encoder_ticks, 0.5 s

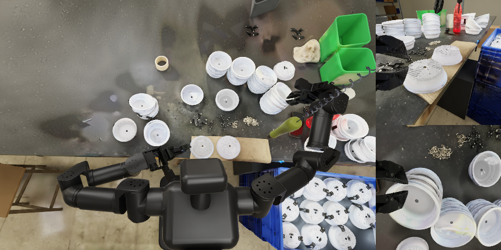R joints -58 -62 33 -56 9 6 89, 527 -559 191, 25 24 -94, 91 -38 15, 15. L joints -34 82 -79 -148 -46 8 -15, 266 28 120, 36 -77 -53, -23 48 -85, 17. Camera 58 48 1215, 30 -1 -95, -2 -100 1
1382,1348,2424,1414,2148,2118,3062,15,1665,2976,1153,359,1530,2144,1873,17

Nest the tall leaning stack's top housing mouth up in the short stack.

1400,1349,2419,1406,2149,2121,3060,13,1665,2976,1153,359,1530,2144,1873,17
